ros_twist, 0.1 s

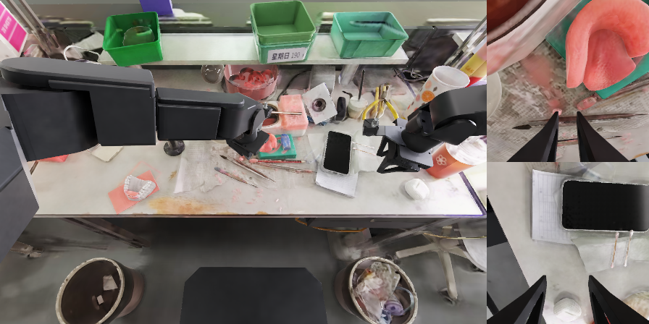R 477 -294 96, 5 15 -99, 96 -27 0, 45. L 541 26 29, 0 -2 -100, -58 -82 2, 19. Base. Camera 218 25 538, 51 2 -86, 1 -100 -2

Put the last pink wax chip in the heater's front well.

right_twist: {linear: {x: 0.000, y: 0.000, z: 0.000}, angular: {x: 0.00, y: 0.00, z: 0.00}}
right_gripper: {position: 0.045}
left_twist: {linear: {x: -0.014, y: 0.007, z: -0.018}, angular: {x: 0.03, y: 0.03, z: -0.01}}
left_gripper: {position: 0.019}
cmd_vel: {linear: {x: 0.000, y: 0.000}, angular: {z: 0.00}}
